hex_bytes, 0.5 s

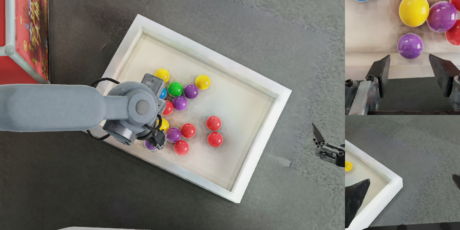R 340 947 174, -18 58 80, 97 -1 23, 101. L -58 1108 146, 5 100 -8, 91 -8 -41, 50. Camera 1188, 0 98 19, 100 0 0

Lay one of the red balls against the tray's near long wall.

800800800800800800000896A797A289987554A819
